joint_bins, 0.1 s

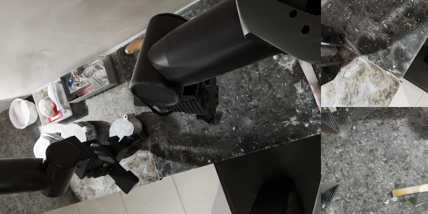R joints 86 -150 -66 -112 -112 62 -29, 296 -97 141, 0 0 -100, 94 -35 0, 89. L joints 75 151 10 -124 6 25 -13, 239 253 25, 0 -1 -100, -54 84 -1, 31. Camera 246 -295 851, 9 45 -89, -31 -83 -46

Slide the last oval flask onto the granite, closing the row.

128 128 128 128 128 128 128 220 127 129 126 128 127 127 129 76
